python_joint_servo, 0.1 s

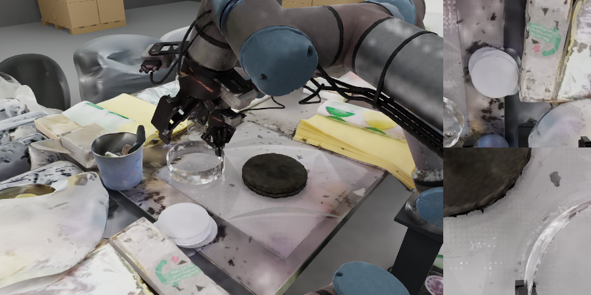R joints 98 -58 91 -122 -90 18, 625 -53 50, -1 0 -100, 17 99 0, 4. L joints 67 -126 118 -105 -79 -23, 380 309 364, 43 2 -90, -4 100 0, 88. Camera -55 676 669, 58 -63 -52, -73 -68 1
right.servo_j([1.707, -1.019, 1.589, -2.126, -1.567, 0.320])
right.gripper.move(0.004)
left.servo_j([1.164, -2.196, 2.056, -1.834, -1.385, -0.396])
left.gripper.move(0.088)

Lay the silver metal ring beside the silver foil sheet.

right.servo_j([1.706, -1.029, 1.583, -2.115, -1.567, 0.320])
right.gripper.move(0.000)
